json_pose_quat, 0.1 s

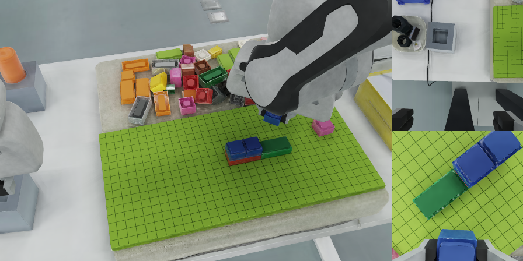R 518 -220 56, 1 0 -100, 60 80 1, 32. L 328 251 245, -1 2 -100, 0 -100 -2, 78. Camera 60 41 621, 62 -14 -78, -22 -98 0
{"right": {"position": [0.518, -0.220, 0.056], "rotation": [0.004, 0.318, 0.948, 0.002], "gripper": 0.032}, "left": {"position": [0.328, 0.251, 0.245], "rotation": [0.008, -1.000, 0.002, 0.007], "gripper": 0.078}}

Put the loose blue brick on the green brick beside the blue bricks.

{"right": {"position": [0.505, -0.218, 0.064], "rotation": [0.000, 0.364, 0.931, 0.001], "gripper": 0.000}}
